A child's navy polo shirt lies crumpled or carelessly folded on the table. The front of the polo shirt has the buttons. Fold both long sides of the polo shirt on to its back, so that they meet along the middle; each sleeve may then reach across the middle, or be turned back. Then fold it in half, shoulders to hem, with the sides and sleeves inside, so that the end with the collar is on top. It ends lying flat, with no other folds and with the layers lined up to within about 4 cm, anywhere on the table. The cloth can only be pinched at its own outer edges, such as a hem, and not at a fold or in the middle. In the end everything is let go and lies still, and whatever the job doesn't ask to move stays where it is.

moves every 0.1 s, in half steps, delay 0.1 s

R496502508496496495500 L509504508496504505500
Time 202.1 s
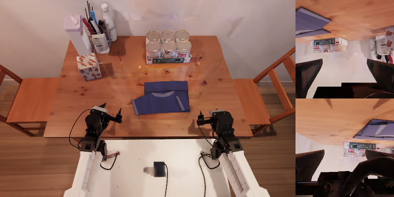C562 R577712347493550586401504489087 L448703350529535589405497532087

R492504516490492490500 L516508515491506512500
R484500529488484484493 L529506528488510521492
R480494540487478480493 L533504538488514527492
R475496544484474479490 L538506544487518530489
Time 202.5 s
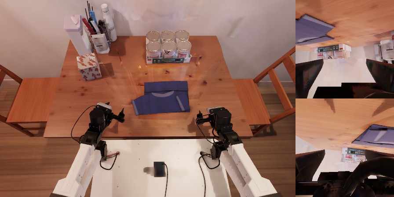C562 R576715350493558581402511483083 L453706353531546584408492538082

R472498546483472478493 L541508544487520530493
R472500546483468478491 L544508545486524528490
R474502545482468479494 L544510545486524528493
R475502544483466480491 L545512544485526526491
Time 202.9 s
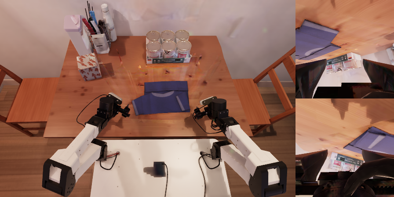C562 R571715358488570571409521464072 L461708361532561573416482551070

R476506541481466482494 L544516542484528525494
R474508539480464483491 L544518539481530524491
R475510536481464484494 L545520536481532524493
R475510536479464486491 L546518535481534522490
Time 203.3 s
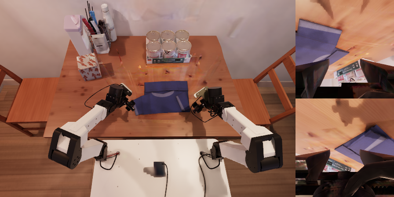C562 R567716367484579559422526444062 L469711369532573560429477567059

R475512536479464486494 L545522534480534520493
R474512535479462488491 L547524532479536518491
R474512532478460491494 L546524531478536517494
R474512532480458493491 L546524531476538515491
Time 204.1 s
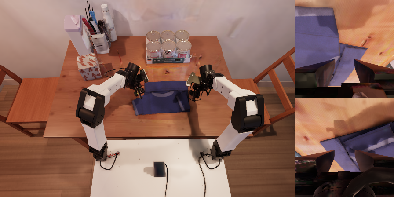C562 R559718384475592530460519410041 L486718386534591526467486593036

R472516526480458500494 L538526517478536507494
R474516522480460503492 L536534515478534504492
R477514520480462503495 L536544515478534504494
R478522517481464504492 L524556505482524503500
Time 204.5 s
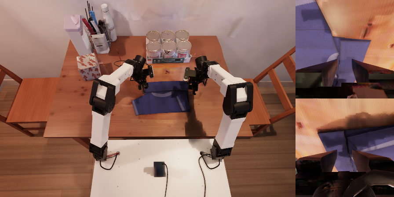C562 R554720393470595513486510401031 L494723393534594507489496599025

R480528513482468506494 L511556492488514501500
R483528508484474505500 L504546489494506499500
R489518498488484504500 L504530492496504498500
R493520490491492504500 L505520494
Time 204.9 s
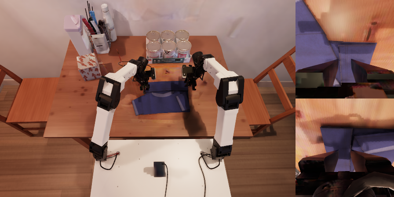C562 R552723396468595504500504400025 L495729393533594503494499600024

R494526489492496503500 L504512492494504499500
R494530492492498503500 L503512490494504499500
R494528492494498502500 L503510490
R494526492494498502500 L503510490
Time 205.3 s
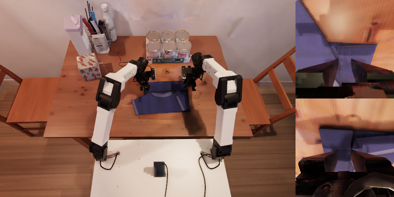C562 R551726396468595502503503400025 L495730393534594502495499600024

R494526492494498502500 L502508493
R494528492492498503500 L502504496
R494522492492498503500
R496516491494500502500
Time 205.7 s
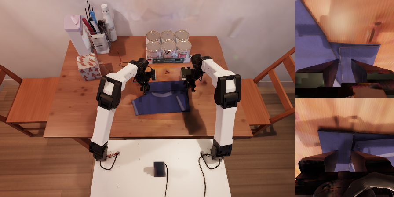C562 R551729397468595501504502400025 L495731392534594500496501600024

R496510491495500504500
R496508491494500502500
R496506491494500502500
R496506491494500502500
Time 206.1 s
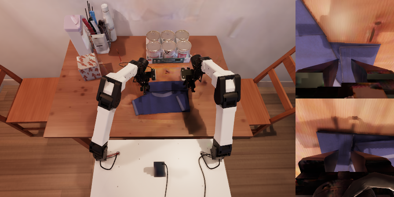C562 R551730396468595501504502400025 L495731392534594500496501600024

R496506491
R495506494
R498504497
hold
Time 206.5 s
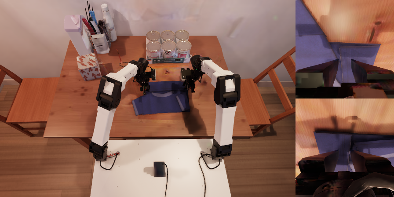C562 R551730396467594499504500400025 L495731392534594500496501600024

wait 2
R500506500 L497506500
R500512500 L497512500
R500512500 L499514498
R501514502 L500516500
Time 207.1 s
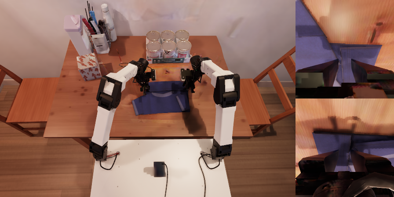C562 R551731395467594498504500400025 L495732392534594500496502600024

R500514503 L498516501
R500514503 L497514500500498500500
R500514500 L497514500
R500514500 L498516501
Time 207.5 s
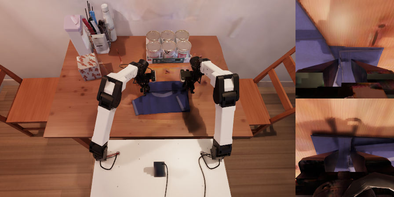C562 R551734395467594498504500400025 L495734392534594500496502600024

R500500500 L500500500500500500500
R500500500 L500500500
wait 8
R500500497 L499502498
R499500496 L499502496
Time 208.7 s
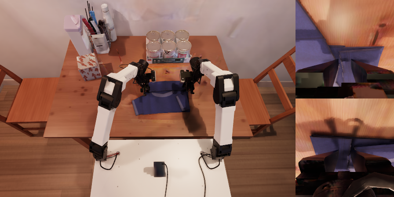C562 R550734395467594499504500400025 L495734392535594500496502600024

R500500497500500500475 L499500496500500500476
R500500497497500500475 L498500497500500500476
R500502500500500500486 L497502500500500500486
R501500502500500500488 L499500498500500500486
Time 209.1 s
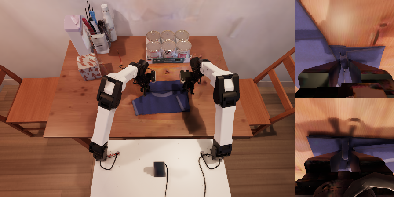C562 R550734395467594498504500400013 L496734392535594500496501600014

R501500502500500500488 L499500498500500500486
R501500502500500500488
hold
hold
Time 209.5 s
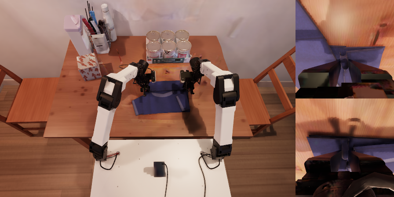C562 R550734395467594498504500400013 L495734392535594500496501600014

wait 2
R500478490497504500490 L496478495496502501490
R499456478497508500490 L494456492496506501490
R496420461494514499490 L493422488493512500490
R492398449493516500490 L492398483493516500490
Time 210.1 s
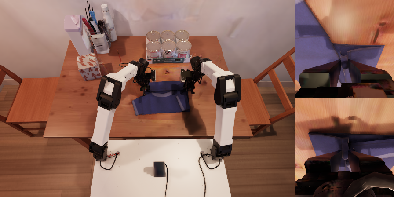C562 R550729393466594499501499400013 L495730391533594497499503600013

R490390443492520499490 L490382483496518498490
R490390443493522498490 L490380483499522496490
R484390452505526494490 L486382495510524493490
R481388462516528491490 L486384505520526490490
